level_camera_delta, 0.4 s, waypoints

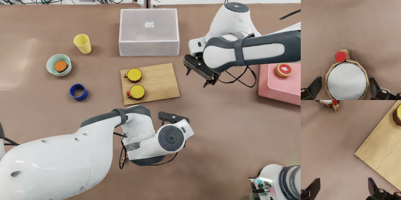R 197 743 394, -13 98 -16, -77 0 64, 84. L 72 852 152, 4 98 19, 96 1 -26, 84. Camera 867, 0 93 37, 100 0 0

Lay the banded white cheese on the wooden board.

R500500500500500500501 L501502502501500500501
